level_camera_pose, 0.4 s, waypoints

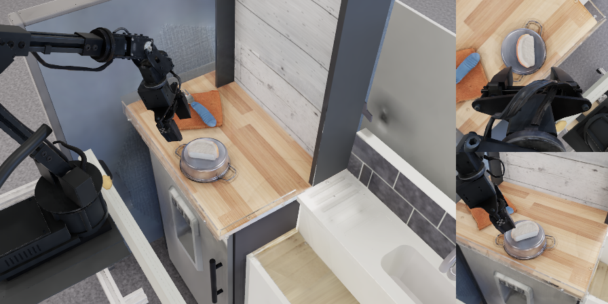R -89 586 610, 31 95 -7, -21 0 -98, 53. Camera 700, 0 73 68, 100 1 0
R478647402531595493479500402053

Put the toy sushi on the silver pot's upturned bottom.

R474644401530595493478500402054
